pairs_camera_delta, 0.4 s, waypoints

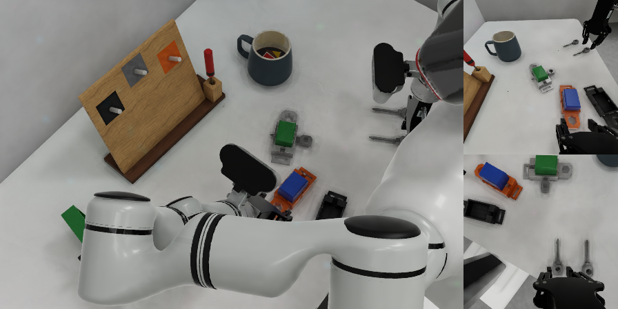R 331 -40 1219, 0 50 87, 14 -86 50, 32. L 72 92 1139, 36 2 93, 78 55 -31, 48. Camera 1079, 0 -50 -87

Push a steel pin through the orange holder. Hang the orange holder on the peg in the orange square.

R: position x=+4 y=+12 z=+24 rotation rx=+0.3 ry=+1.3 rz=+1.4 grip=-1 | L: position x=+11 y=+3 z=+29 rotation rx=+0.0 ry=+0.0 rz=+0.1 grip=-1
